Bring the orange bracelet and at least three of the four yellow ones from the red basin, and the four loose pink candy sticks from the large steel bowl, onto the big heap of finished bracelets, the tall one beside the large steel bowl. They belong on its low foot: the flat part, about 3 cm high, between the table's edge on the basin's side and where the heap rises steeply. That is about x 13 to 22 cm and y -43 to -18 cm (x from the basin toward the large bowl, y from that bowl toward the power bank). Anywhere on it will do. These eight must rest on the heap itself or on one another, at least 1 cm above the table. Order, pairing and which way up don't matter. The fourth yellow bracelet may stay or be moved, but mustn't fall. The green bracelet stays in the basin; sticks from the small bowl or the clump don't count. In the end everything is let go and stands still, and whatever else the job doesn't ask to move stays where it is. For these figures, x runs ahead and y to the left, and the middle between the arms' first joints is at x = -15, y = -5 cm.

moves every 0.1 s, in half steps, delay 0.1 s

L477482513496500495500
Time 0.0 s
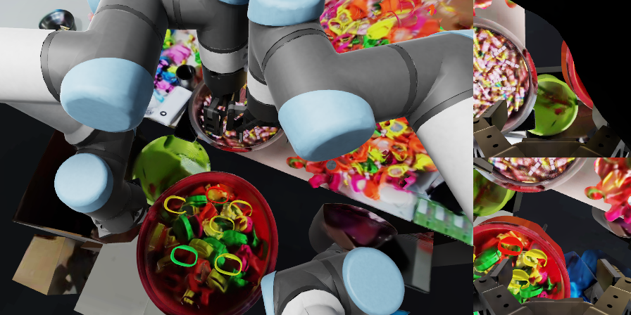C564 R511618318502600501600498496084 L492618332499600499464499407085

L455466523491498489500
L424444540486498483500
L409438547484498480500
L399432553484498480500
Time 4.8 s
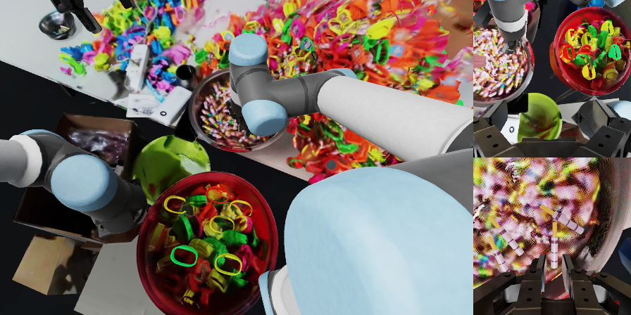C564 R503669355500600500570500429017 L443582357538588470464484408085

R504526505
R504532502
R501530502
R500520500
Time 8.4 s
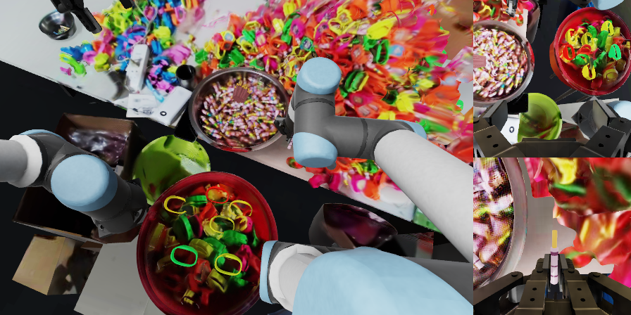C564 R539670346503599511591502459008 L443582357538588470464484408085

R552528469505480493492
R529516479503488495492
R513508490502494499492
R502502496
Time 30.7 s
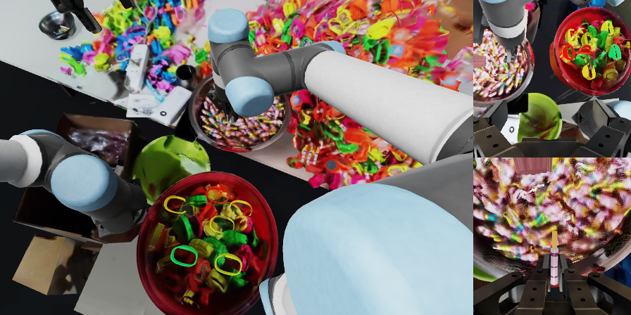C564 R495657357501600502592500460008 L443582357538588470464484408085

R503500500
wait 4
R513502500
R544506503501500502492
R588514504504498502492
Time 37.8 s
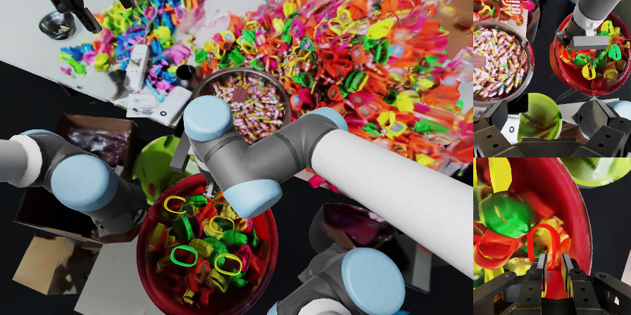C564 R486661310500600500525500597017 L443582357538588470464484408085

R497526500
R500528497
R500528497
R502522499
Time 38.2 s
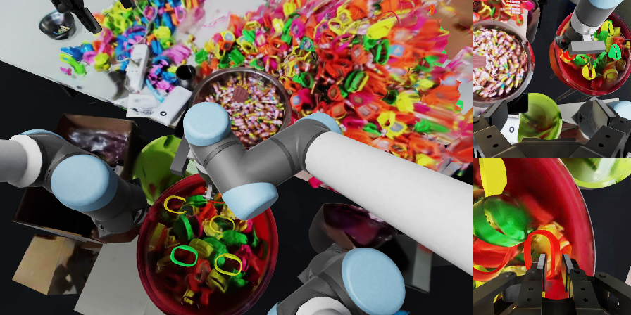C564 R486666310500600500524500597017 L443582357538588470464484408085

R502516499
R503512498
R502508496
R502504499500500500483
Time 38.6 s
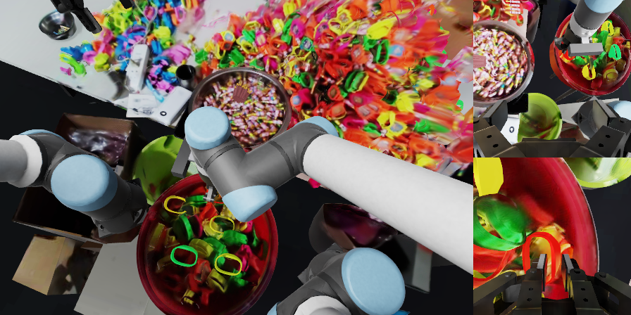C564 R486668310500600500524500597017 L443582357538588470464484408085

R502504499500500500483
R502502499500500500484
R502502499500500500493
R502478499500500500494
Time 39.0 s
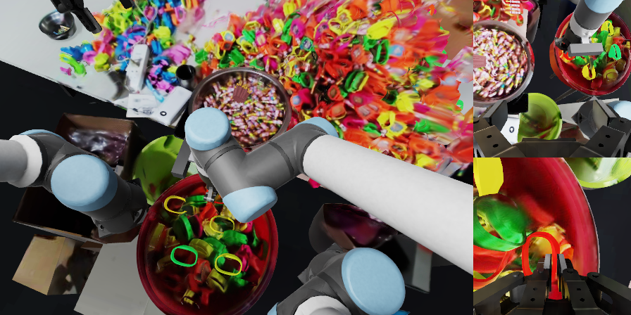C564 R485668310500600500524500597006 L443582357538588470464484408085

R502456499500500500494
R513432500500506500494
R522424503500510500494
R550420508501522502494
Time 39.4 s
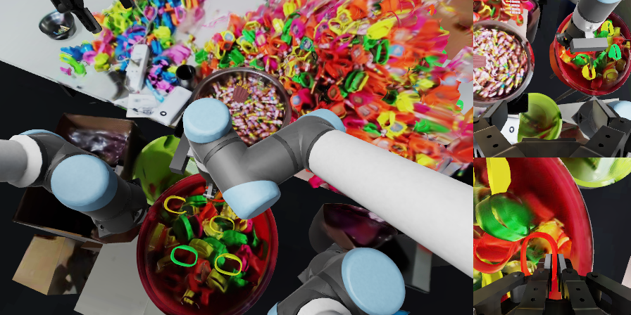C564 R487660310500600500526500597005 L443582357538588470464484408085

R570422514501530502494
R554450510501524502495
R522478505501510502495
hold
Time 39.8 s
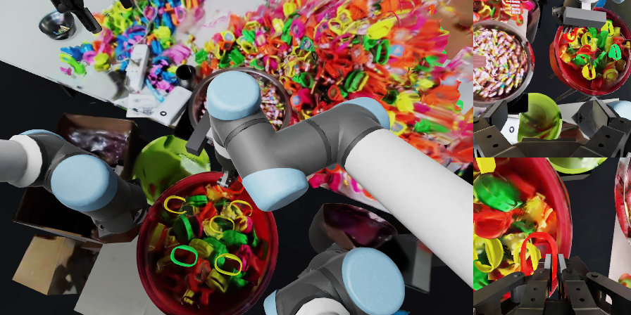C564 R496649311500600500539500592005 L443582357538588470464484408085

hold
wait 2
R505500503500502500495
R515504516500508500495
R533508532500518500495
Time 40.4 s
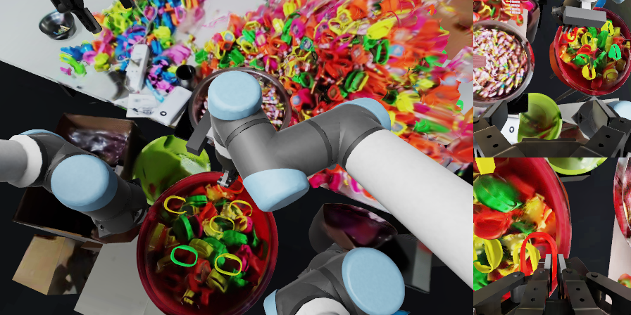C564 R497649312499600501540500592005 L443582357538588470464484408085

R553514550501526502495
R571518561501534502495
R591522568501542502495
R607524570501548502495
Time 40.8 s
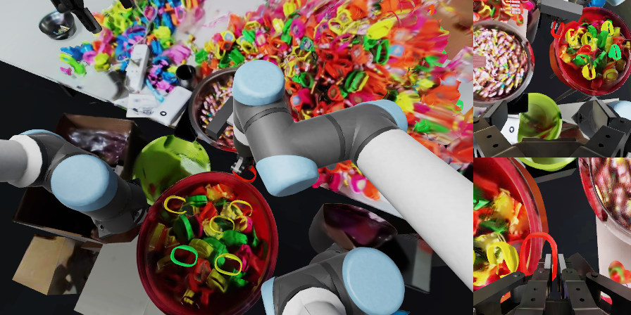C564 R507651321499600502555499584005 L443582357538588470464484408085

R623528568502554503495
R637528562502556503495
R649530552502560503495
R658530540504562502495
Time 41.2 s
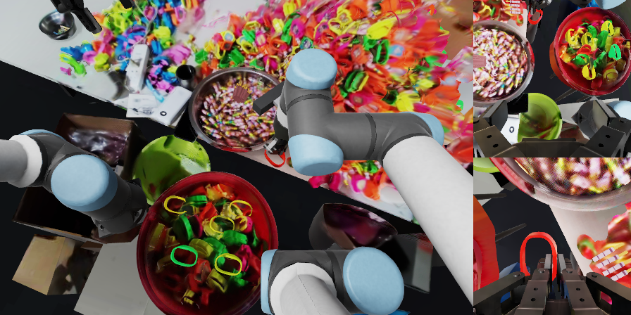C564 R529656333498600503580499561005 L443582357538588470464484408085

R662530527504564502495
R661530512504562502495
R658528496504562502495
R650528483504560502495
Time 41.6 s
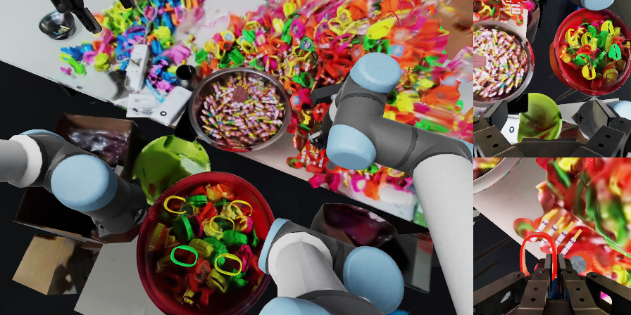C564 R559661338499600507597500525005 L443582357538588470464484408085

R640526473503556500495
R626524466503552500495
R610522461503546500495
R591518460503540500495
